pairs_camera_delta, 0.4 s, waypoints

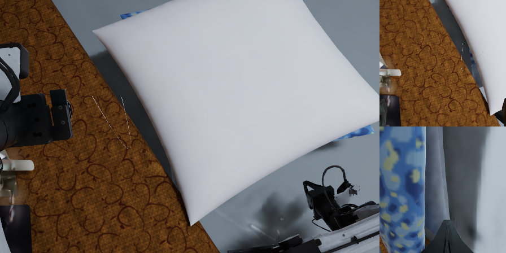R 350 172 1048, -26 -50 82, 30 77 56, 0. L -238 -21 538, -3 -19 98, 99 -11 1, 98. Camera 1264, -2 -32 -95

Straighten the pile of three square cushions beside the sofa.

R: position x=-15 y=-30 z=+66 rotation rx=+3.1 ry=-4.4 rz=+6.1
